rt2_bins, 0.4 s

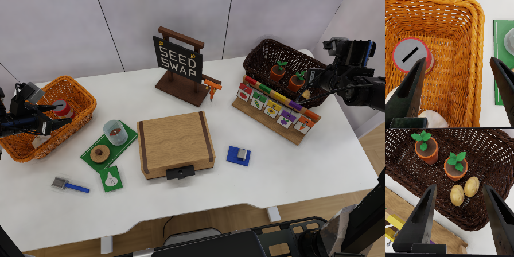R 447 -445 189, 72 -19 -67, -25 -97 1, 53. L 494 336 125, 53 -53 -66, -71 -70 0, 73. Camera 45 7 757, 46 -9 -89, -18 -98 0

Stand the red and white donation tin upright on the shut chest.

0 128 128 128 128 128 128 120 143 146 117 128 128 128 64
